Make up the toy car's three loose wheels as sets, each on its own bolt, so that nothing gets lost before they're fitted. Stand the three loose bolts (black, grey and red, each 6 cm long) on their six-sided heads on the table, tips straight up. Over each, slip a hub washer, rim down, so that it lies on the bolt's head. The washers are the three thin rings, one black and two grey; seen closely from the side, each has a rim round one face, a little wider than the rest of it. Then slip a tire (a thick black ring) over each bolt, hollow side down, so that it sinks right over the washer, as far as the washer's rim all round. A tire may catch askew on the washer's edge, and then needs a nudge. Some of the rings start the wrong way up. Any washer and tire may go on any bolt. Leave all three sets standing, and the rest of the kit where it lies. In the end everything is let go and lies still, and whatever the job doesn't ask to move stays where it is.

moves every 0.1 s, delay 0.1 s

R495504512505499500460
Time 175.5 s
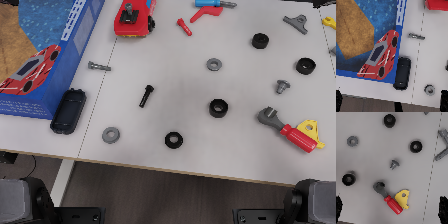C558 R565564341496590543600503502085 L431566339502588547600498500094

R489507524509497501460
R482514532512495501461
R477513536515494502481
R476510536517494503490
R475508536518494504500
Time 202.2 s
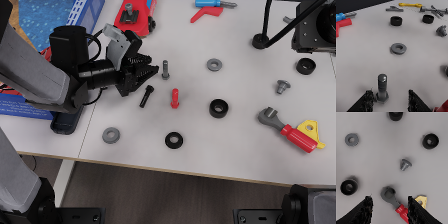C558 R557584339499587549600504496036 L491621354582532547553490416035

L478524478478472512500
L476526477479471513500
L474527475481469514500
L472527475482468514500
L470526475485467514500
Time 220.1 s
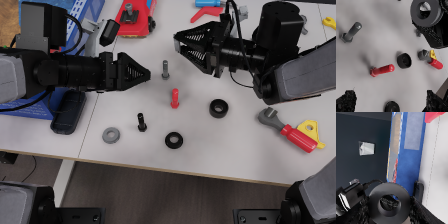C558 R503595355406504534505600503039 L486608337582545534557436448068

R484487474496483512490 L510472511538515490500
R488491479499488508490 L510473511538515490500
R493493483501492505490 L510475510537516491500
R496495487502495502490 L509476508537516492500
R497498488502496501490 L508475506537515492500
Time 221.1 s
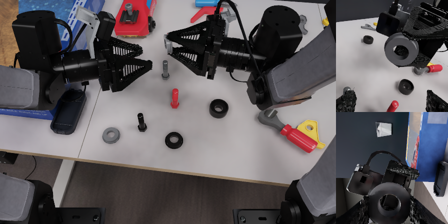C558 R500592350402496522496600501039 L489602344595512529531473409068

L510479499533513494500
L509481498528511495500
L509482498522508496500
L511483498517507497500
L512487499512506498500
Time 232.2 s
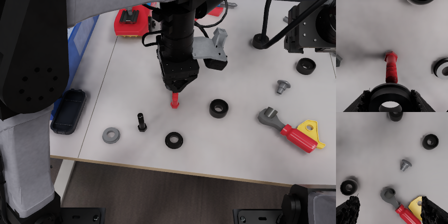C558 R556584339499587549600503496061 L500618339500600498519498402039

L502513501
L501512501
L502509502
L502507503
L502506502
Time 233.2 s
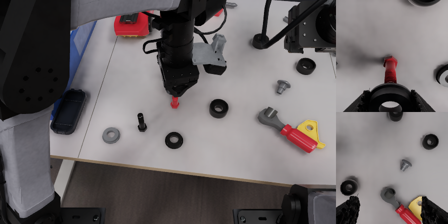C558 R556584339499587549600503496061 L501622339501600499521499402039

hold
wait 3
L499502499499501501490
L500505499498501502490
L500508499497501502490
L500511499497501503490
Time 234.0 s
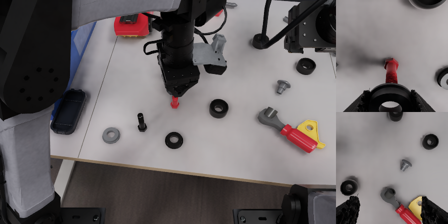C558 R556584339499587549600503496061 L501624339500600498521498402039

L501514501
L503517503501501500490
L503520504
L502521503502501498490
L502517504
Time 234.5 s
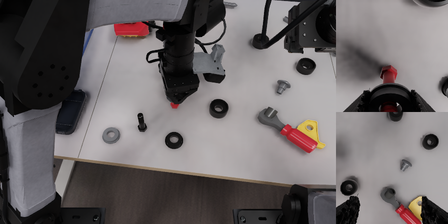C558 R556584339499587549600503496061 L501630339500600497521497402039

L502514504
L502511504
L501511503
L500511502
L500511502
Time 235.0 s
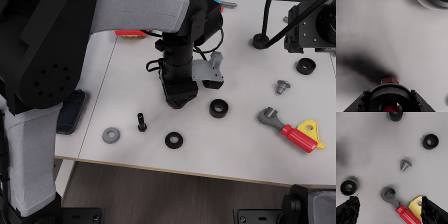C558 R556584339499587549600503496061 L501634339501600498521498402039

L500511502
L500509502
L500507501
L500504501
L499503501
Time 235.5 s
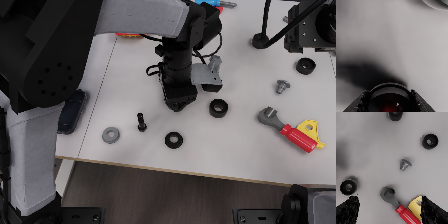C558 R556584339499587549600503496061 L501637339501600499521498402039

L499502501
L499502501
L499502501
L499502501
L499502501
L499502501
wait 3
L500499500
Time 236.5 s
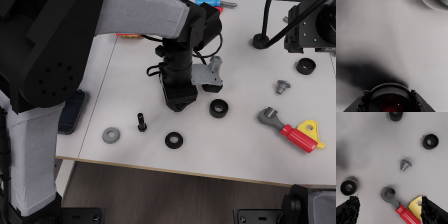C558 R556584339499587549600503496061 L501637339502600499521498402039

L500496500
L500496500500500500522
L500496500500500500522
L500496500500500500520
L500494501
L498484498500500500500
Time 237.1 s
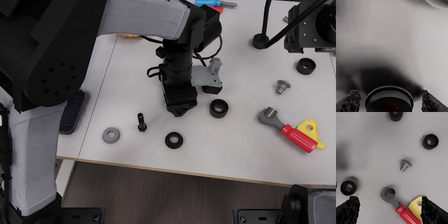C558 R556584339499587549600503496061 L501638339501600498520498402060

L495475496499500502500
L495459495
L496444495499500501500
L496434488500504500500
L496428480501508499500
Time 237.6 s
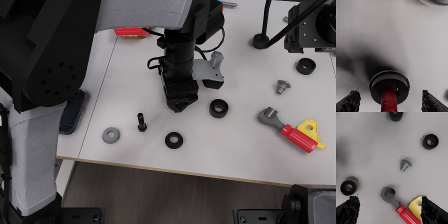C558 R556584339499587549600503496061 L501629339499600496520497402060

L496437467502513498500
L498449459503517497500
L499473454502519497500
L496494453501519498500
L496502466501513499500
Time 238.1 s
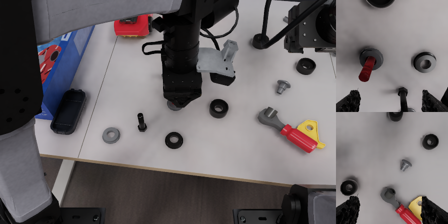C558 R556584339499587549600503496061 L500615326500600499500499400060

L500507479502509497500
L505507489504506495500
L504507490504506495500
L506505491504505494500
L506501493504505494500
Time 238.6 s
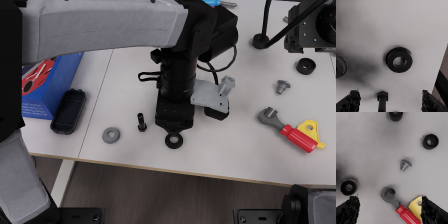C558 R556584339499587549600503496061 L499623318498600496490496401060

L506496496504503494500
L505495497504502495500
L504496498503501495500
L501497496503501496500
L500498496502501497500
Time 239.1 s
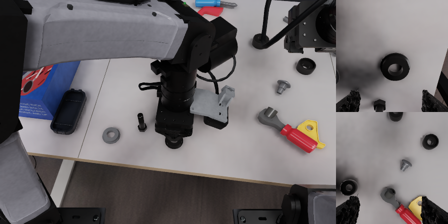C558 R556584339499587549600503496061 L499626317498600497488496401060

L500498496502501497500
L502496497502501497500
L502494498502501497500
L503493498503501496500
L503493498502501496500
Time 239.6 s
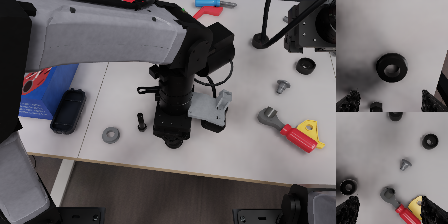C558 R556584339499587549600503496061 L498627317498600496488496401060

L503493498502501497500
L503491498502501497500
L502492499502501497500
L501494499502500497500
L501497500
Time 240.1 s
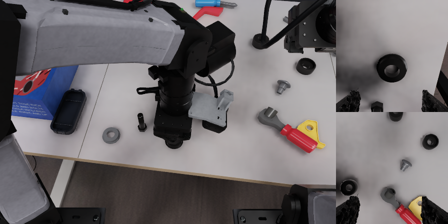C558 R556584339499587549600503496061 L498625316501600498487498401060

hold
hold
hold
L502508501
L504515502501500499500
L504522501
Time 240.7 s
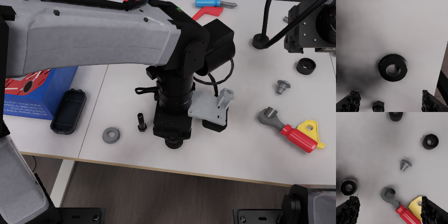C558 R556584339499587549600503496061 L499627317502600500487500401060

L503525500
L503523501
L502522501
L501520501
L500519500
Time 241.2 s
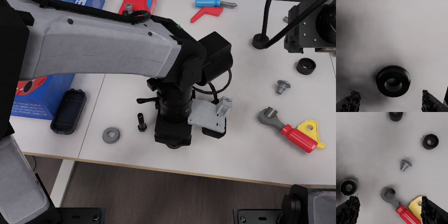C558 R556584339499587549600503496061 L500632316504600501487501401060

L499518500
L499515499498499502500
L498515499498499503500
L497515498498499503500
L496515497497499504500
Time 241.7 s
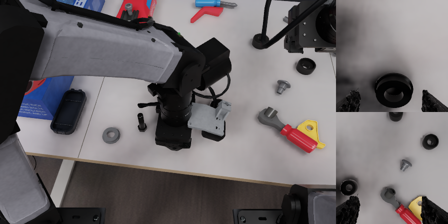C558 R556584339499587549600503496061 L500635316504600500487501401060

L496513497498499503500
L497511498498499503500
L497509498498499503500
L497508499498499503500
L497508499498499503500
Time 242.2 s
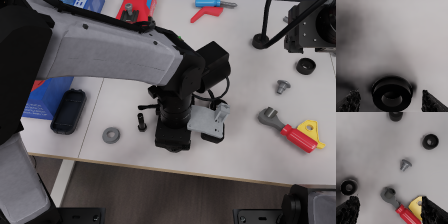C558 R556584339499587549600503496061 L499636316503600500487500401060

L497508499498499503500
L498507499
L499503500
hold
hold
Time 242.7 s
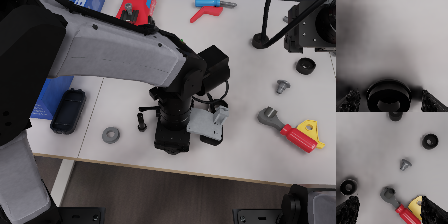C558 R556584339499587549600503496061 L499638316501600498487498401060

hold
L500496501500499500460
L500493501500499500460
L500493500500500500460
L500493500500500500461
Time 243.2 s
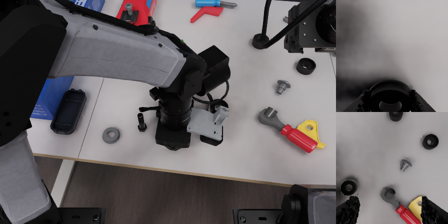C558 R556584339499587549600503496061 L499638316501600498487498401040

L496484499499500501461
L492475497498500503461
L486458501498500503490
L481444505
L473436510500502500490
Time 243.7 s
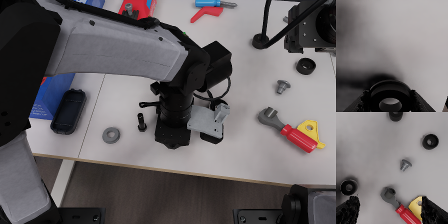C558 R556584339499587549600503496061 L498632316498600497488496401039

L466434513
L465451510500503500490
L468467505499504501490
L473480500499504501490
L479484500499504500490
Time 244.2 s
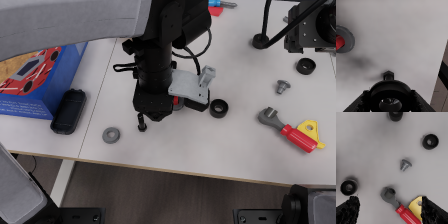C558 R556584339499587549600503496061 L488617322500600498489498401039

L484485501500503499490
L486488500
L488491500
L488494499501501499490
L487496500
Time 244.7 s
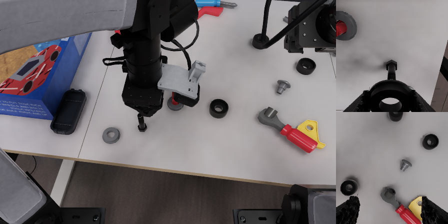C558 R556584339499587549600503496061 L485616324500600498488498401039

L488497499
L492496500
L495494500
L496493500
L497493500
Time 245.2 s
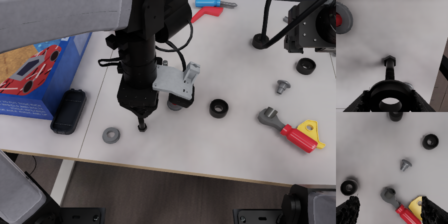C558 R556584339499587549600503496061 L483617324499600497489497401039

L497493500
L497494500
L498497500
hold
hold
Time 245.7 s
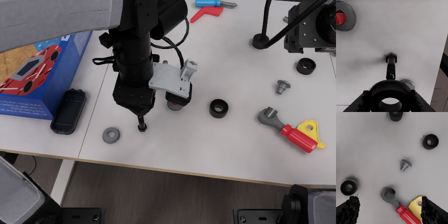C558 R556584339499587549600503496061 L482615324501600499487499401039

hold
hold
L499507502
L499511503
L499513503
L500512504
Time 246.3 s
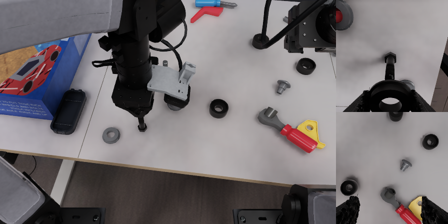C558 R556584339499587549600503496061 L481617324501600499488499401039

L500511503
L500512503
L500511502
L500511502
L500511501
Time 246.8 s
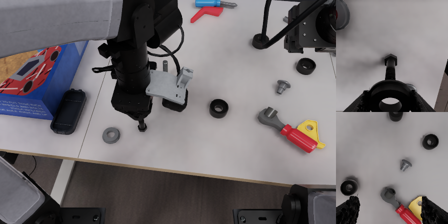C558 R556584339499587549600503496061 L481620324501600499488499401039

L501509501
L501506501
L501504502
L501504501
L501504501
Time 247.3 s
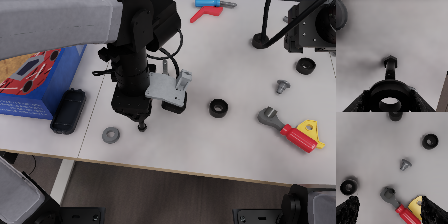C558 R556584339499587549600503496061 L481622324502600500487500401039

L500504500
L500504500
L500504500
L500503500
L500502500
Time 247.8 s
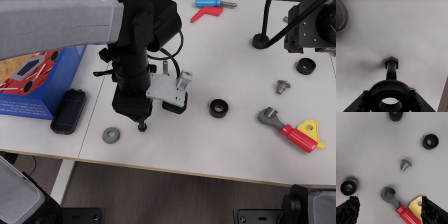C558 R556584339499587549600503496061 L481622324501600499487499401039

hold
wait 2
L500502500499499501490
L499504500498499502490
L499507500497499502490
L499508500497499502490
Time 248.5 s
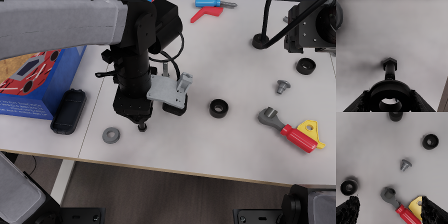C558 R556584339499587549600503496061 L480625324499600496488496401039

L501511502
L503514504501500499490
L503517504503500498490
L501518502503500498490
L502515503503500498490
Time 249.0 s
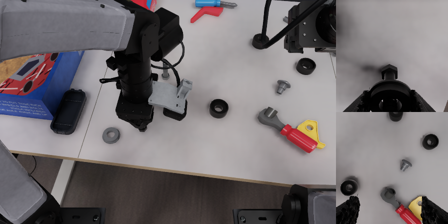C558 R556584339499587549600503496061 L480630324499600496488496401039

L503512504503500498490
L502510503502500498490
L501510501
L500508501
L500508501
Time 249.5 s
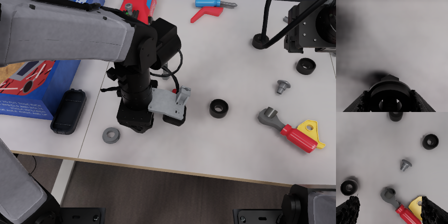C558 R556584339499587549600503496061 L481634324500600498488498401039

L500508501
L500507500
L500504500
hold
hold
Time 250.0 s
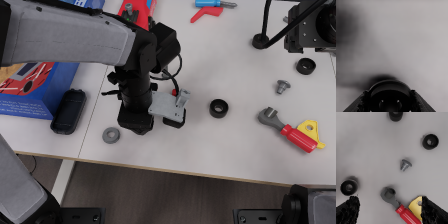C558 R556584339499587549600503496061 L481636324501600498488498401039

hold
hold
L499501499500500500522
L499501499500500500522
L499501499500500500520
hold
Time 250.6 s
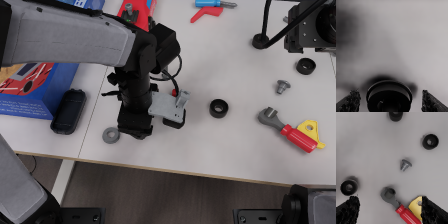C558 R556584339499587549600503496061 L480637324501600498488498401060

L498491498499500501500
L495483494498500502500
L496466494497501502500
L497451494498503501500
L495442498499508496500
L487443495499512492500
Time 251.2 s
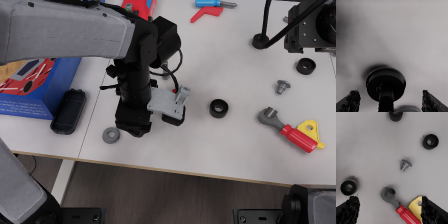C558 R556584339499587549600503496061 L480628325500600498485498401060

L476457490496516489500
L472469487494520486500
L472482486494523484500
L473492483494524484500
L484497481494520488500
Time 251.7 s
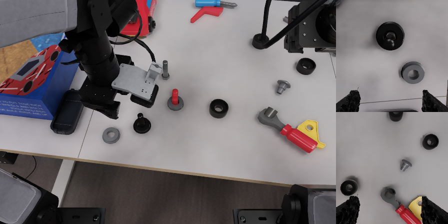C558 R556584339499587549600503496061 L467619327512599496470500405060

L491501483496517489500
L496503486497513490500
L495504488497510490500
L496502494499508491500
L500501496500507491500
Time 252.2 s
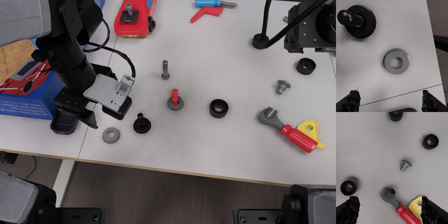C558 R556584339499587549600503496061 L460623324518598488456497410060

L504502495500505493500
L506503495499502494500
L508503495499501495500
L508504495498499495500
L508504494498499496500
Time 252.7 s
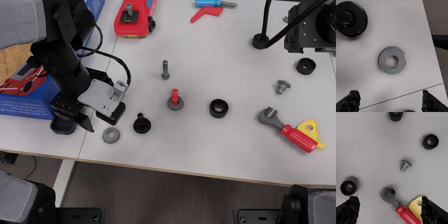C558 R556584339499587549600503496061 L459625323519597488454498411060

L508502495498499496500
L508499496498499496500
L507498497498499496500
L507498496498499496500
L507498496498499496500
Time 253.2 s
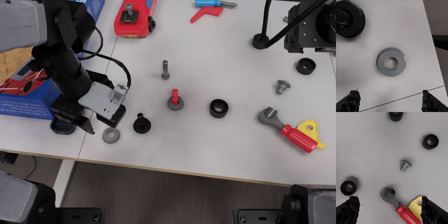C558 R556584339499587549600503496061 L459626323520597488454498411060

L506498497498499496500
L504498497498499497500
L503499497
L501499498
L500500498
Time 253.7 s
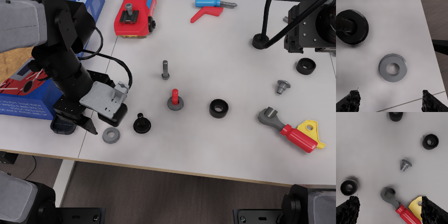C558 R556584339499587549600503496061 L461626322524596487454499411060

L499500498
L499500498
L499500498
L499500498
hold
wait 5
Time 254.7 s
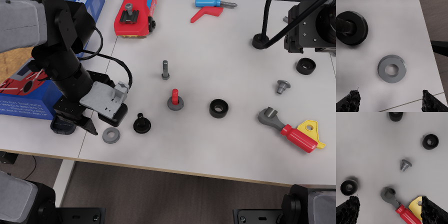C558 R556584339499587549600503496061 L461626322524596486455498411060

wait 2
L502507502501500500500
L504514504503499500500
L505521503
L507522506504500500500
L507518510506501499500
L506515512506501499500
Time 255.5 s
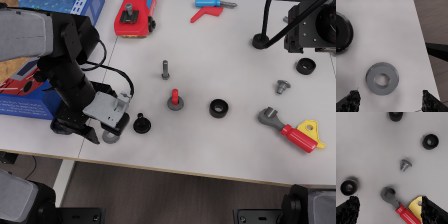C558 R556584339499587549600503496061 L461632319523596483456495410060

L505513511506501499500
L506512510505501499500
L506511508505501499500
L505508508505501499500
L504507507505501499500
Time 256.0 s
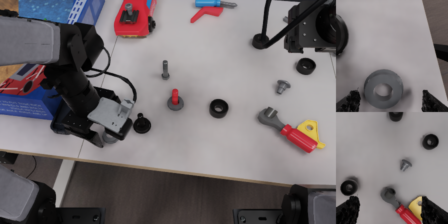C558 R556584339499587549600503496061 L462636319523596484456495411060

L504508506504501500500
L504508505503501500500
L504506506503501500500
L503503508504501500500
L503502508504501499500
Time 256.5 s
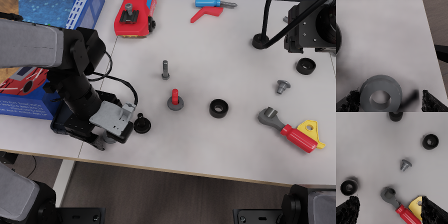C558 R556584339499587549600503496061 L462638318523596483456495411060

L503502508504501499500
L503502508504501499500
L502502506504501500500
L502501504
L500501502
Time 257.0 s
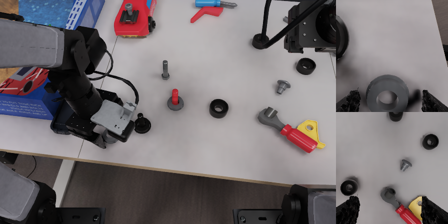C558 R556584339499587549600503496061 L463638320523596486455498411060

hold
hold
hold
hold
hold
R505505507501497500505 L499499500500500500460
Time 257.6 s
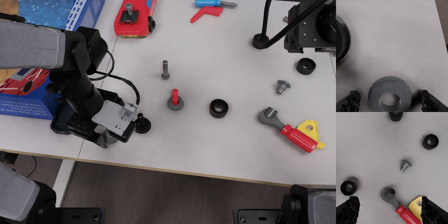C558 R556584339499587549600503496061 L463639320523596486455498411060

R511509514502494500505 L499500500500500500460
R518518522501492499500 L499500499500500500460
R524527526500491499500 L499499499500500500461
R521527524500490499500 L500499499500500500461
R521527524500490499500 L499492496498499501461
